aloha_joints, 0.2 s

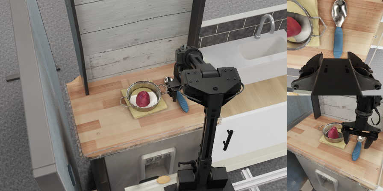R joints -13 10 26 3 54 -24, 278 -64 60, -3 1 -100, 14 -99 -2, 49. Camera -283 225 897, 56 -18 -81, -30 -96 0
[-0.228, 0.181, 0.446, 0.052, 0.946, -0.414, 0.95]

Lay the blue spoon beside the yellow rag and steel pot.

[-0.229, 0.143, 0.409, 0.046, 0.996, -0.408, 0.98]
